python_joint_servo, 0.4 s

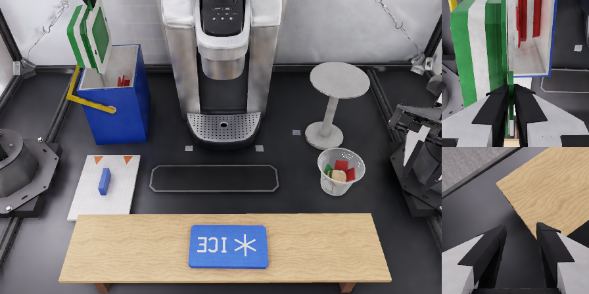R joints 21 -53 59 31 49 -47, -147 -292 212, -58 40 -71, 57 82 0, 25. L joints 47 -11 0 -1 101 -46, 209 261 324, -2 -2 -100, 6 -100 2, 3. Camera -497 0 668, 68 1 -74, 0 -100 -1
right.servo_j([0.359, -0.932, 1.035, 0.543, 0.852, -0.822])
right.gripper.move(0.025)
left.servo_j([0.816, -0.192, -0.001, -0.020, 1.770, -0.807])
left.gripper.move(0.003)

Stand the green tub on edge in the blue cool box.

right.gripper.move(0.026)
left.servo_j([0.811, -0.185, 0.060, -0.012, 1.716, -0.827])
left.gripper.move(0.000)
